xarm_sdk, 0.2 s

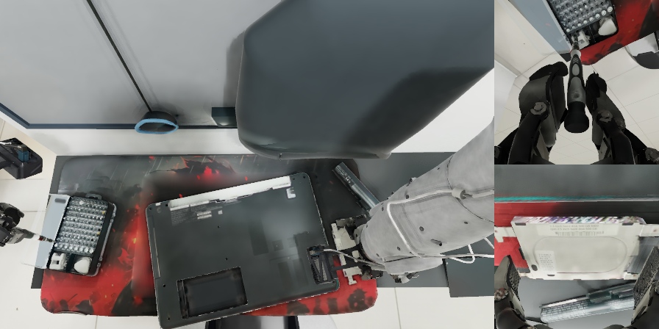R 252 -221 8, 0 0 -100, 98 22 0, 115. L 264 398 198, -7 -4 -100, -55 -83 8, 16. Camera 187 9 760, 33 1 -94, 0 -100 -1
right.set_servo_cartesian([252.1, -220.9, 8.3, 179.9, -0.1, 102.6])
right.set_gripper_position(815)
left.set_servo_cartesian([263.9, 398.4, 198.2, 175.6, 2.1, -33.5])
left.set_gripper_position(113)

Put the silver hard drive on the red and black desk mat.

right.set_servo_cartesian([252.0, -220.9, 8.3, 180.0, -0.2, 102.7])
right.set_gripper_position(823)
left.set_servo_cartesian([263.9, 398.7, 198.2, 175.6, 2.1, -33.5])
left.set_gripper_position(0)
